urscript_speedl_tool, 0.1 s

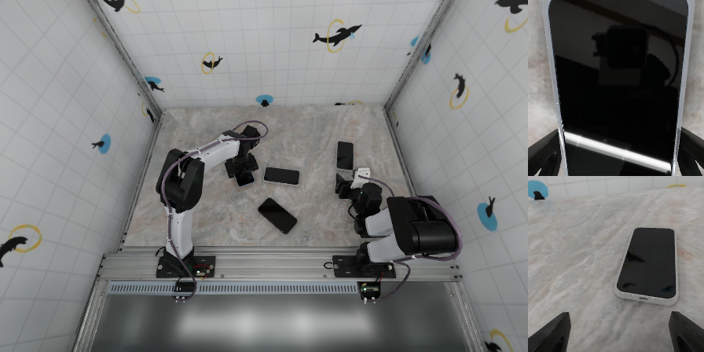R 289 788 442, -10 32 94, 99 10 7, 66. L -122 825 489, -7 99 13, 94 2 35, 75. Camera 852, -3 87 49, 100 4 0

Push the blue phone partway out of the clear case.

speedl(in_tool([0.052, -0.096, 0.016, 0.41, 0.12, -0.04]), a=5) # right
rq_move(73) # right
speedl(in_tool([-0.050, -0.002, -0.040, -0.23, -0.23, -0.33]), a=5) # left
rq_move(161) # left
